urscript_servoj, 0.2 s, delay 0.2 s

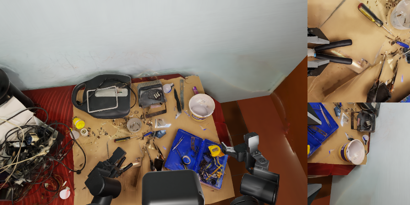R joints 23 -9 -26 -152 11 71 50, 355 -331 254, 79 22 -58, 26 -97 -1, 107. L joints 21 23 -15 -131 -48 70 -67, 282 226 61, 24 -24 -94, -70 -71 0, 34. Camera 43 43 1292, 45 -2 -89, -4 -100 0
servoj([0.4087, -0.1499, -0.4473, -2.6598, 0.1877, 1.2368, 0.8793]) # right
rq_move(0) # right
servoj([0.3688, 0.4013, -0.2657, -2.2817, -0.8432, 1.2233, -1.1747]) # left
rq_move(173) # left

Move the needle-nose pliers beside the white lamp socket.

servoj([0.3627, 0.4042, -0.2721, -2.2837, -0.8465, 1.2330, -1.1797]) # left
rq_move(73) # left
